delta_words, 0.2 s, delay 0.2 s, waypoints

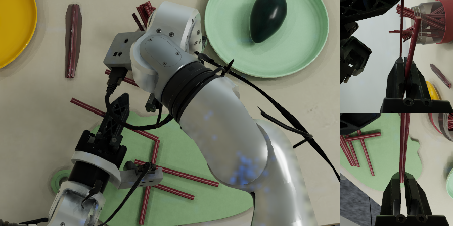R 3 731 300, 7 99 -8, 36 5 93, 5. L -76 731 298, 36 2 93, -20 98 5, 2. Camera 833, -2 93 36, 100 2 0

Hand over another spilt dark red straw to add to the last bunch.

R right 2 up 5 away 2 tipaway 1 close 5 L right 27 up 1 near 1 tipaway 1 tipleft 1 close 2
